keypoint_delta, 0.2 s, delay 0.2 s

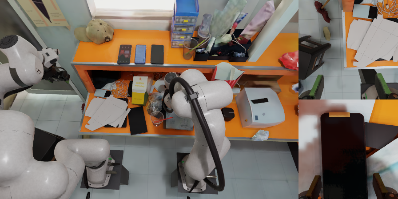R 188 1108 677, 19 94 28, 83 0 -56, 83. L -482 733 520, 1 98 20, 100 0 -4, 82. Camera 1156, -1 87 48, 100 1 0

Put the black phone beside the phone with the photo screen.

R496501505496500504506500492 L500500500505501499496500500
